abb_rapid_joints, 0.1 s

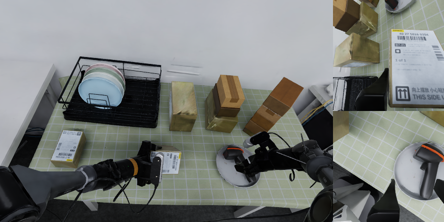R joints -37 82 -39 31 50 -80, 234 -368 139, 29 28 -91, 40 -90 -14, 70. L joints -47 108 -48 20 -19 40, 284 -64 108, 42 -64 -64, -75 15 -65, 80. Camera 0 4 765, 60 -16 -79, -12 -99 11
T_ROB_R: MoveAbsJ [-37.2,82.3,-38.8,31.2,50.4,-80.2], vmax, fine, tool0;
T_ROB_R: g_MoveTo 69.9;
T_ROB_L: MoveAbsJ [-47.0,108.0,-48.2,19.9,-19.4,39.8], vmax, fine, tool0;
T_ROB_L: g_MoveTo 79.7;

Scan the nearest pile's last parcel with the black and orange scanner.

T_ROB_R: MoveAbsJ [-40.8,83.0,-37.0,28.2,42.8,-76.5], vmax, fine, tool0;
T_ROB_R: g_MoveTo 70.2;
T_ROB_L: MoveAbsJ [-47.7,106.4,-52.6,13.4,-6.2,34.3], vmax, fine, tool0;
T_ROB_L: g_MoveTo 39.8;
